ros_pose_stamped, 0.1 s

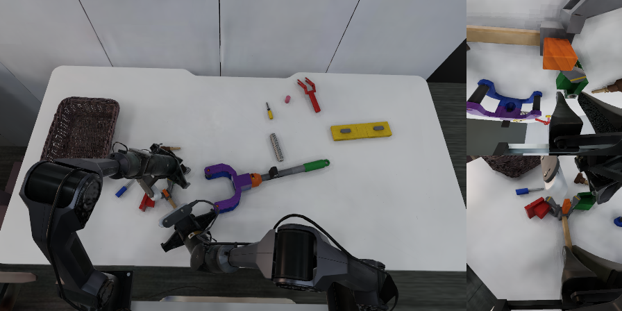R 184 138 25, 57 38 -73, 58 -82 2, 9. L 342 146 37, 31 -39 -87, 77 64 -2, 33. Camera -9 15 903, 41 -3 -91, -1 -100 3
right_pose: {position: {x: 0.1840, y: 0.1378, z: 0.0254}, orientation: {x: -0.885, y: -0.284, z: -0.353, w: 0.103}}
right_gripper: {position: 0.0094}
left_pose: {position: {x: 0.3425, y: 0.1463, z: 0.0367}, orientation: {x: 0.408, y: 0.877, z: -0.115, w: 0.228}}
left_gripper: {position: 0.0328}

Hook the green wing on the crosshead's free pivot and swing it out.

right_gripper: {position: 0.0000}
left_pose: {position: {x: 0.3390, y: 0.1500, z: 0.0471}, orientation: {x: 0.407, y: 0.876, z: -0.119, w: 0.229}}
left_gripper: {position: 0.0330}
